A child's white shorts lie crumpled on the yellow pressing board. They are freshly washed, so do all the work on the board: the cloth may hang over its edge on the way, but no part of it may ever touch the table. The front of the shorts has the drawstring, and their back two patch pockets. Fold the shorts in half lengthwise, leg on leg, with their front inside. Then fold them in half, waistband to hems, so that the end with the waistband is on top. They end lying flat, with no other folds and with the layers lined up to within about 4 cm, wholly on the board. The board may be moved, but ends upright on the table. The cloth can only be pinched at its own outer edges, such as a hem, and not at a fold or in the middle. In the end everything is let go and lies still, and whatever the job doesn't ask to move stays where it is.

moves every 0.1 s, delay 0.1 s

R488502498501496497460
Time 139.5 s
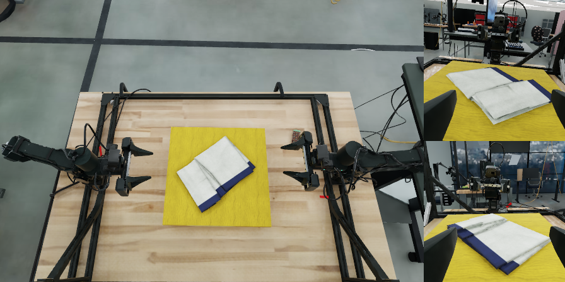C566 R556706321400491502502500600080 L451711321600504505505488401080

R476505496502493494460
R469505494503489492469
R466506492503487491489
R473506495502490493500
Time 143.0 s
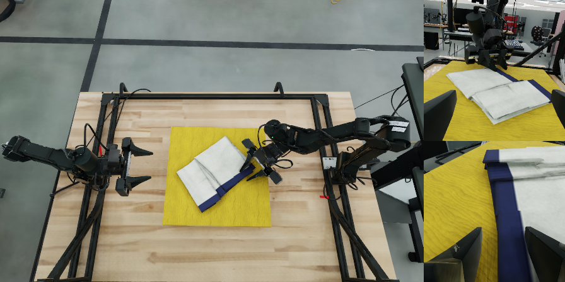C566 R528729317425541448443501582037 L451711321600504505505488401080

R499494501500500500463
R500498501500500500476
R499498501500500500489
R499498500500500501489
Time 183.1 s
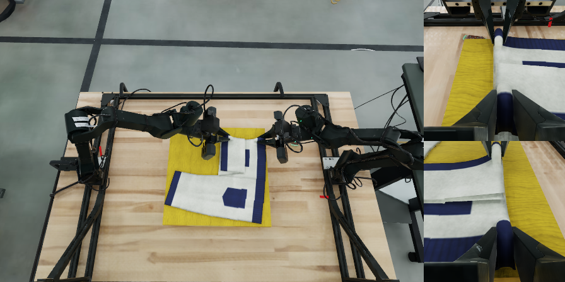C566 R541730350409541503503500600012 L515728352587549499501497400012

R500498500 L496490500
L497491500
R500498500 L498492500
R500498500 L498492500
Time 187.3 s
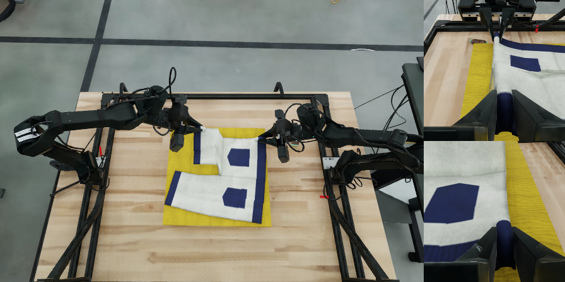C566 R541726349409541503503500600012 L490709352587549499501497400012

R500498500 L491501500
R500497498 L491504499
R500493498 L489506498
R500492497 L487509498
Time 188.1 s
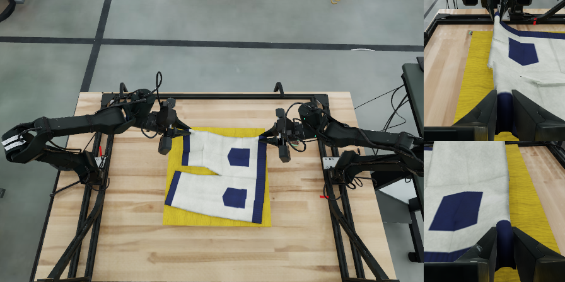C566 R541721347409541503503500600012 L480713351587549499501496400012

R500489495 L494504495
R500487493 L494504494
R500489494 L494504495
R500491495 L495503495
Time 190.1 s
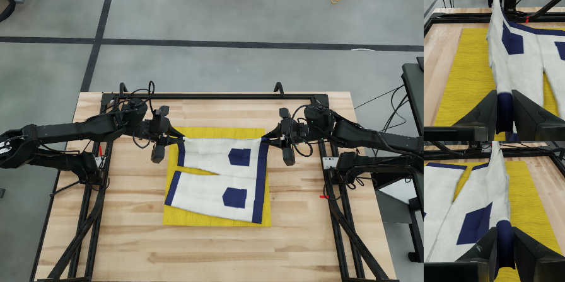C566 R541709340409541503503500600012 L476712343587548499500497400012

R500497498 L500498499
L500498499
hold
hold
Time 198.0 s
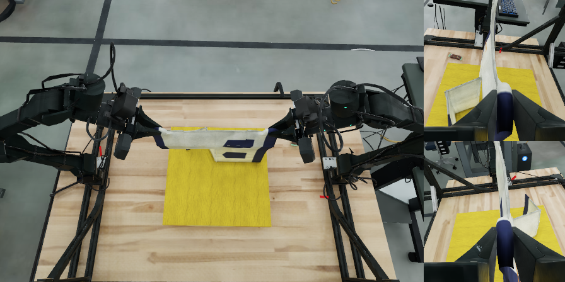C566 R536660322409541497502511599012 L467663325587548493501485401012

R502509489 L502510489498500500490
R501510489498500500490 L502510489498500500490
R501507493 L501506493
R501507494498500500490 L501505493498500500490
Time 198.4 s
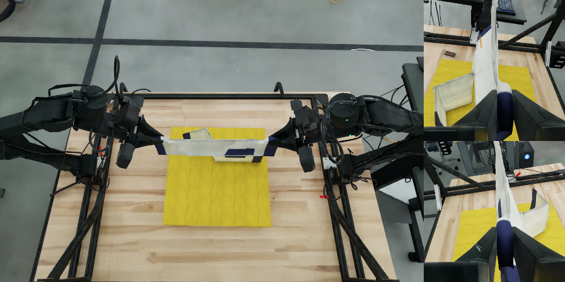C566 R537663318409541497502513599012 L467667321587548493501482402012

R501508491 L501508491
R502510489498500500490 L501510488498500500490
R502509489498501500490 L502510490
R502509490498501500490 L502509489498500499490
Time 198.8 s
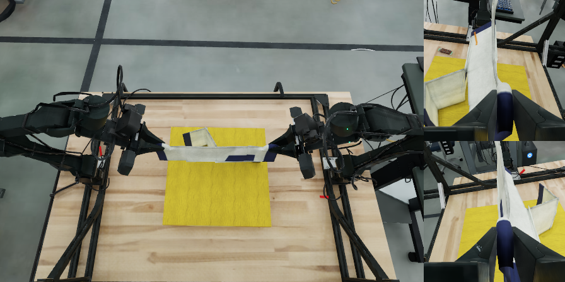C566 R537667314409541495502516599012 L468670317587548491501480402012

R501510489498500500490 L502510489498500500490
R501510489497500500490 L501509488497500500490
R501506494 L501506493
R501506493 L501506494
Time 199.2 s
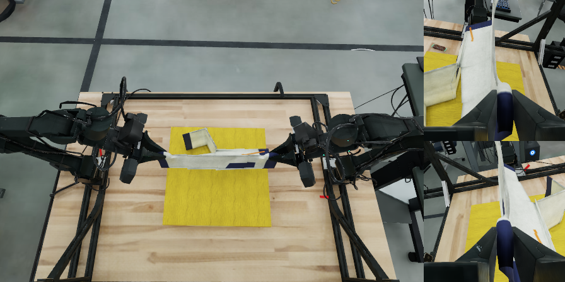C566 R538670311409541494502518598012 L469673313587548490501478403012

R501509492499500500490 L502508492499500500490
R502509489498500500490 L502510488498500500490
R501510490497501500490 L502509489
R501510489 L501509489498500500490
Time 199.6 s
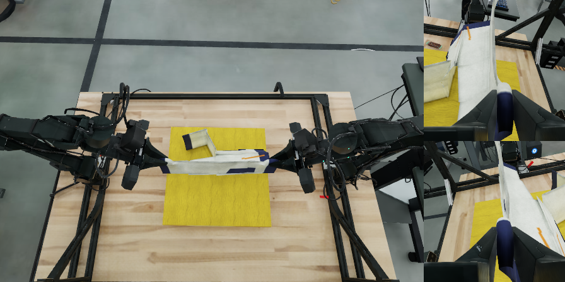C566 R538673306409541493502521598012 L469677309587547489501476403012

R501510489498501500490 L502511489498500500490
R502509489 L502510489498500500490
R501507494 L501506493
R501508494498500500490 L501506493498500500490
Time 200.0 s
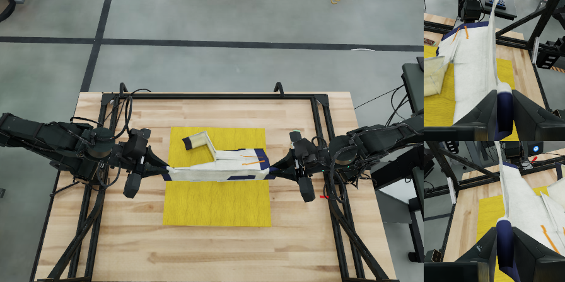C566 R539677303409541493503522597012 L470680305587547488501473404012

R501509492497500500490 L502509491497500500490
R501510489497500500490 L502510490497500500490
R501511490497500500490 L502511490497499500490
R501511491497500500490 L502510491
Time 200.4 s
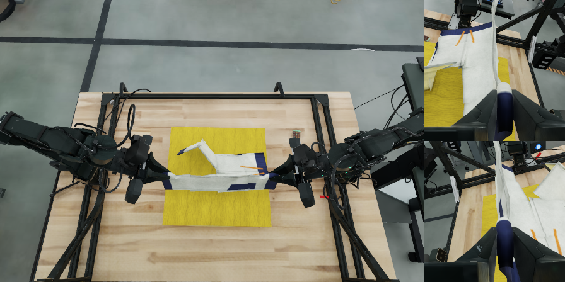C566 R539680299409540492502525597012 L471684302588547487501470404012

R501510491 L502510491498500500490
R501509492498501500490 L502509492497500501490
R501507493 L501508492
R500508495497500500490 L501509495497500500490
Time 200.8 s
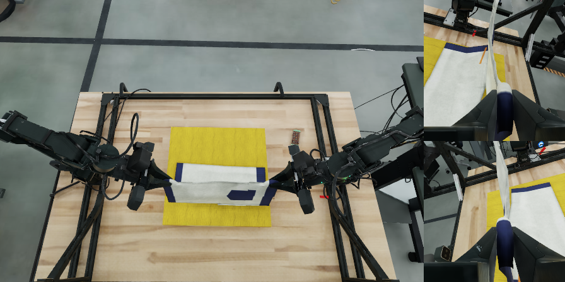C566 R539684296409540491503529596012 L471688298587547485502467406012

R499509497497500500490 L501508497497500500490
R499508498496500500490 L501507498497500500490
R499506497496500500490 L501506498497500500490
R499506498497500500490 L501507497
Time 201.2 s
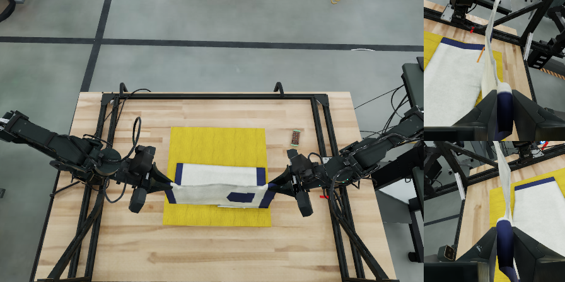C566 R539687295409539489503532595012 L472691297587546484502464407012

R500506498 L500505498498500500490
R500506498498500500490 L500504498497500500490
R500505498 L501506499
R499505499498500500490 L501505498498500500490
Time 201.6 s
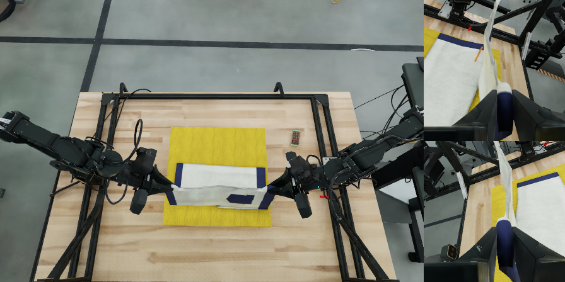C566 R539689294409539488503535593012 L472693296587545482502460408012

R499504499498500500490 L501504499
R500505498498500500490 L500504498498500500490
R500505498497500500490 L500504498497500500490
R500506498 L500506498
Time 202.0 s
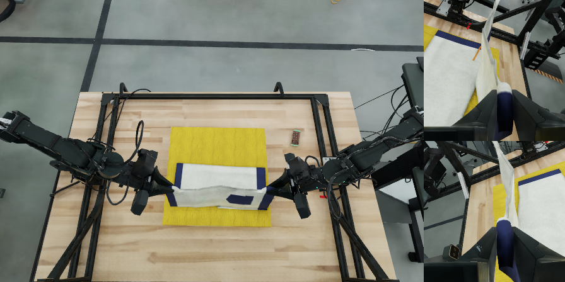C566 R538690293409538487503538593012 L472694295587545482502459409012

R500506498498500500490 L501504499498500500490
R500506498 L501504499
R500504499498500500490 L501505498498500500490
R500503499 L500504499
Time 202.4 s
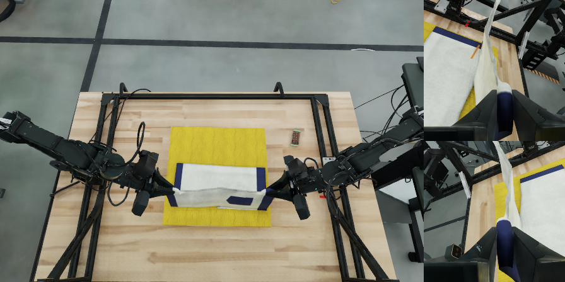C566 R538692293408538486503540592012 L473696295587544480502456410012

hold
hold
hold
hold
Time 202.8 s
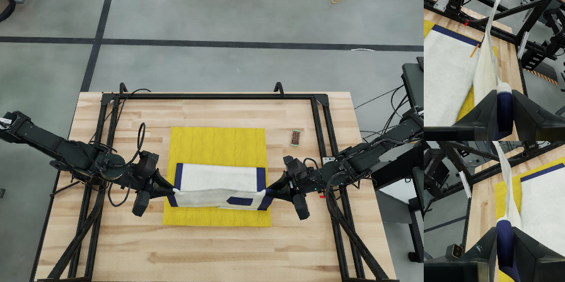C566 R538693293409538486503541591012 L473697294587544480502455411012

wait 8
R500502505 L501502506
R499505510500501500490 L501504511
R499505511 L501505514
R499506511 L501506513500501500490
R499504509 L502504510
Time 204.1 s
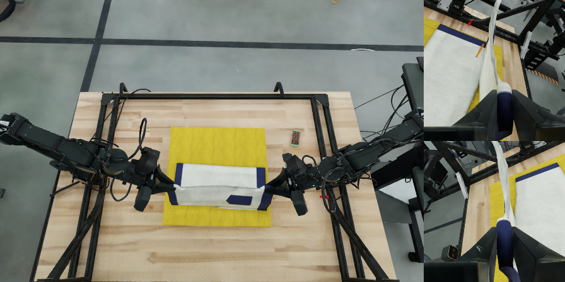C566 R538695296408538487504541591012 L473699298587545480502455411012

R500503509500501500490 L501504511
R500505510 L501505511500501500490
R499506512 L502506514
R499507512 L502505513500501500490
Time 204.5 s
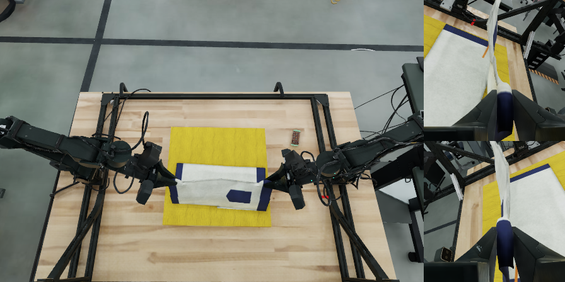C566 R538696301408538488505541591012 L473701303587545479502455411012

R499506511500501500490 L501506514501501500490
R499506511 L501505513
R499506511 L502505514
R500504509 L501504510
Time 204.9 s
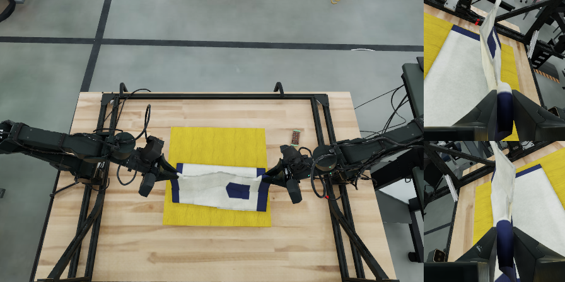C566 R537699305408538489507541591012 L474703309587545478501455411012

R500506508503500500490 L500507508502501500490
R500509509504500500490 L501509509504501500490
R500511511505500500490 L501511511504501500490
R500511510504500500490 L501510511504501500490
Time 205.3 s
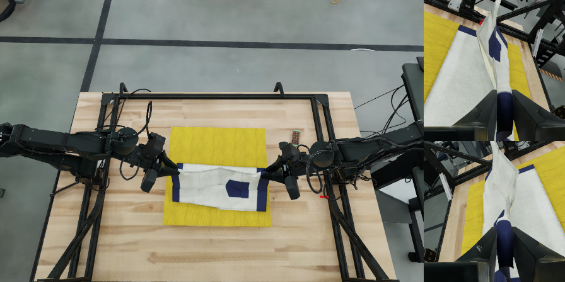C566 R537702309408539491507538592012 L474706312587545479500458409012

R500510510504500500490 L501511511504501500490
R500510510504500500490 L501509511505500499490
R501510510504500500490 L501510512505500499490
R501507507503500500490 L501507508
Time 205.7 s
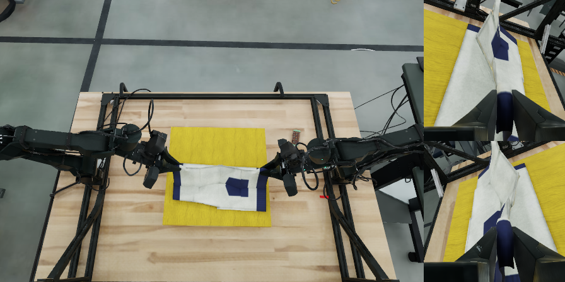C566 R537707313408539493507533594012 L475710317587546481499464407012

R500507507504500500490 L500509507503500500490
R500509507505500500490 L500510507504500500490
R501512509505500500490 L501511509505500499490
R501512509505500499490 L501511510506500499490
